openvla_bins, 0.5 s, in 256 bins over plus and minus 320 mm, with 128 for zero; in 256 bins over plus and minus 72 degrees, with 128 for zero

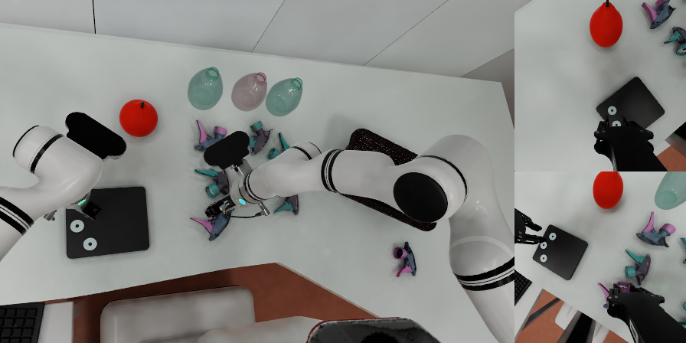R -90 79 845, -46 27 85, 70 -47 53, 31. L -349 70 743, -34 26 90, 82 55 15, 32. Camera 861, 34 -26 -91

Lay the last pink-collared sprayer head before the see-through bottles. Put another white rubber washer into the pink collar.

126 129 134 128 128 128 0 128 128 128 128 128 128 132
